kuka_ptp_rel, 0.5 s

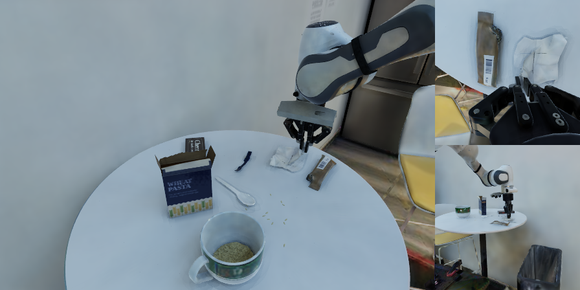R joints -2 23 -22 -107 7 129 60, 580 -254 45, -1 -5 -100, 100 2 -2, 8. Camera 434 443 508, 45 -70 -55, -85 -52 -3

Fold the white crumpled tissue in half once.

PTP_REL {A1 -0.56, A2 0.88, A3 0.30, A4 -0.20, A5 1.38, A6 0.55, A7 -1.02}
GRIP(0.0)
